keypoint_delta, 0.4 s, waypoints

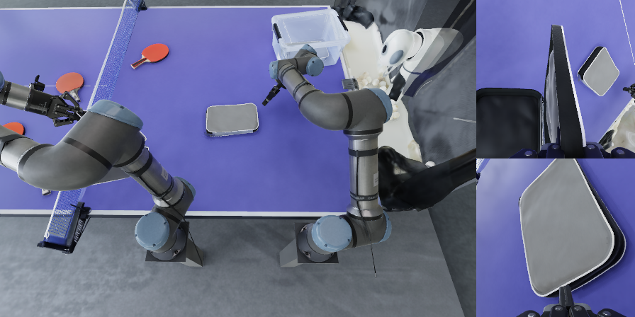R 121 993 829, -63 65 -44, 20 68 71, 1. L -573 739 563, 67 73 15, 50 -59 63, 13. Camera 1094, -1 89 46, 100 1 0

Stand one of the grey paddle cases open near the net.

R500500500501502503499496497 L496505500493508490506492506
